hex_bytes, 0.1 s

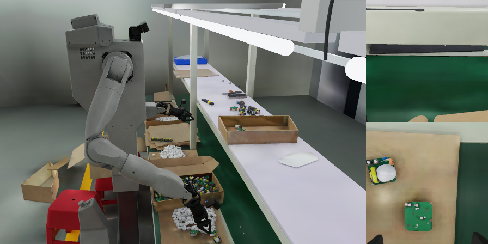R 115 988 1250, 45 89 -5, 12 -11 -99, 63. L 57 726 2088, 93 34 15, 16 0 -99, 89. Camera 1115, 0 34 94, 100 0 0

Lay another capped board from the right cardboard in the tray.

7848048448017BA80B4B7800800800800800800025
